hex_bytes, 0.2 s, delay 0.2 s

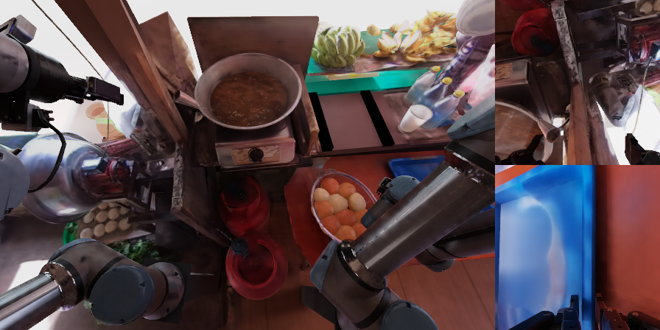R 590 816 248, 59 80 12, -78 60 -17, 20. L -334 329 341, 4 87 49, -99 -1 10, 87. Camera 843, -4 89 46, 100 5 0

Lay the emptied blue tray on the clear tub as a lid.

8008008007E57EC810FEA800800800800800800000
